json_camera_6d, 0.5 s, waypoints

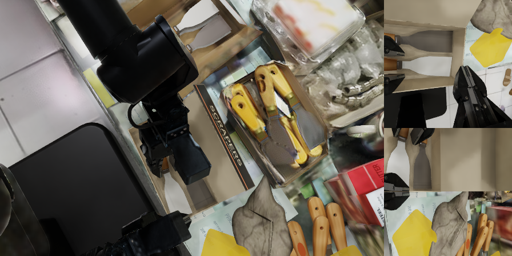R -21 178 880, 57 -15 80, 44 89 -14, 2. L -52 74 920, -3 60 80, -89 35 -30, 28. Camera 951, 0 -17 -99
{"right": {"position": [-0.021, 0.178, 0.880], "rotation": [0.693, -0.433, -0.577, 0.436, 0.888, -0.143], "gripper": 0.002}, "left": {"position": [-0.052, 0.074, 0.920], "rotation": [0.463, 0.715, -0.525, -0.886, 0.353, -0.301], "gripper": 0.028}}

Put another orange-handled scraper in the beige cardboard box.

{"right": {"position": [-0.022, 0.178, 0.880], "rotation": [0.693, -0.433, -0.576, 0.437, 0.888, -0.142], "gripper": 0.000}, "left": {"position": [-0.053, 0.064, 0.894], "rotation": [0.475, 0.707, -0.524, -0.880, 0.366, -0.303], "gripper": 0.028}}
